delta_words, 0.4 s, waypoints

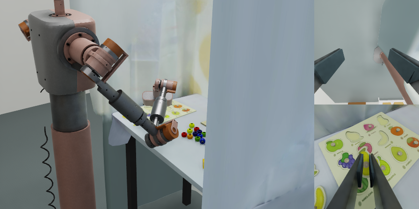R 2 806 1864, 0 70 71, 100 1 -1, 9. L -237 770 2205, -3 100 -1, 56 0 -83, 78. Camera 860, 0 39 92, 100 0 0

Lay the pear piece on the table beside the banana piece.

R left 38 down 2 near 117 tipaway 0 close 8 L right 0
